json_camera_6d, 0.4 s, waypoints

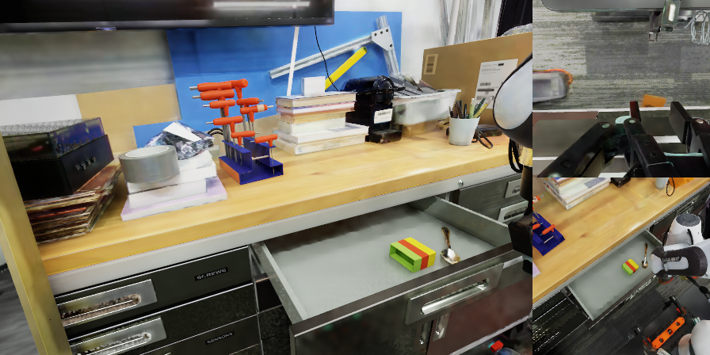R 450 143 422, 12 96 26, -95 19 -24, 34. Camera 576, -8 -94 -34
{"arm": {"position": [0.450, 0.143, 0.422], "rotation": [0.276, 0.218, -0.936, -0.953, 0.189, -0.237], "gripper": 0.034}}

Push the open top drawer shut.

{"arm": {"position": [0.440, 0.150, 0.457], "rotation": [0.322, 0.267, -0.908, -0.942, 0.182, -0.281], "gripper": 0.035}}
